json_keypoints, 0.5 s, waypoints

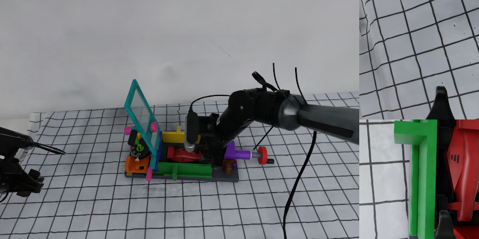R 375 -11 84, 18 33 -93, 98 -6 18, 46. L 287 411 120, 46 10 -88, -25 -94 -24, 52. Camera 24 39 577, 69 2 -72, -1 -100 -4
{"right": {"points": [352.6, -50.9, 195.1, 342.3, -9.5, 78.2, 407.3, -13.2, 89.8]}, "left": {"points": [231.0, 398.4, 225.7, 277.6, 376.9, 111.5, 295.5, 444.3, 128.7]}}

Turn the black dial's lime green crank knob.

{"right": {"points": [349.0, -150.3, 234.4, 360.0, -108.7, 118.1, 419.2, -113.9, 138.8]}, "left": {"points": [275.2, 415.3, 226.1, 346.7, 423.2, 124.2, 355.6, 482.0, 157.9]}}
